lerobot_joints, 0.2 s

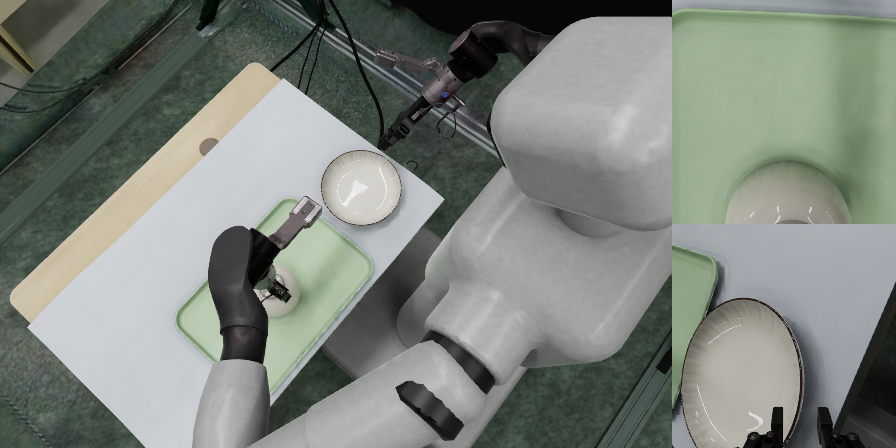R joints 1 54 -34 -94 68 39 19, 334 -171 62, 22 68 -70, 37 -72 -58, 25. L joints -36 58 69 -109 10 52 -61, 302 236 74, 1 -3 -100, -100 -9 0, 55. Camera 79 296 1100, 19 -23 -95, -75 -66 0
{"right_j1.pos": 1.1, "right_j2.pos": 54.3, "right_j3.pos": -33.9, "right_j4.pos": -93.6, "right_j5.pos": 68.5, "right_j6.pos": 39.0, "right_j7.pos": 19.5, "right_grip.pos": 35, "left_j1.pos": -36.0, "left_j2.pos": 58.2, "left_j3.pos": 69.2, "left_j4.pos": -109.2, "left_j5.pos": 9.7, "left_j6.pos": 51.9, "left_j7.pos": -60.6, "left_grip.pos": 78}

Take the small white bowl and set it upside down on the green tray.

{"right_j1.pos": 1.1, "right_j2.pos": 54.3, "right_j3.pos": -33.9, "right_j4.pos": -93.6, "right_j5.pos": 68.5, "right_j6.pos": 39.0, "right_j7.pos": 19.5, "right_grip.pos": 36, "left_j1.pos": -35.5, "left_j2.pos": 57.6, "left_j3.pos": 69.3, "left_j4.pos": -108.6, "left_j5.pos": 9.5, "left_j6.pos": 51.5, "left_j7.pos": -60.2, "left_grip.pos": 21}
